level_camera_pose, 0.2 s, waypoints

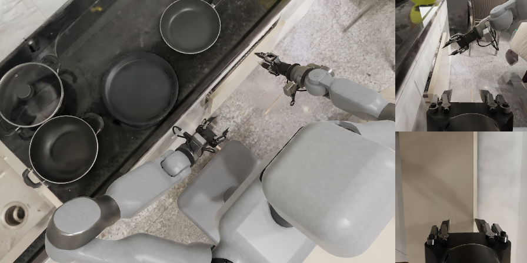R 257 1244 545, -62 55 57, -41 -84 36, 52. L 89 1119 238, 54 60 59, 73 0 -68, 57. Camera 1491, 0 98 18, 100 0 0
R564811386438555557459416536052 L522780310554560559573500432057

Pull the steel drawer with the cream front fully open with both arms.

R568814383440557555457418538050 L522782311554560559573500432056
